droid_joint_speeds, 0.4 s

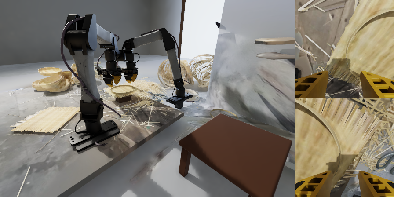R joints 45 108 93 -75 2 20, 254 -64 201, 2 -2 -100, 41 -91 2, 36. L joints -46 91 77 -75 0 -70, 196 104 224, 2 -2 -100, 40 -91 3, 43. Camera -520 437 458, 70 -59 -40, -65 -76 0

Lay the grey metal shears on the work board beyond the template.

[-0.06, -0.54, -0.65, 0.36, 0.25, 0.53, 0.67, 0.29, -0.60, -0.14, 0.08, 0.07, 0.77, 0.43]
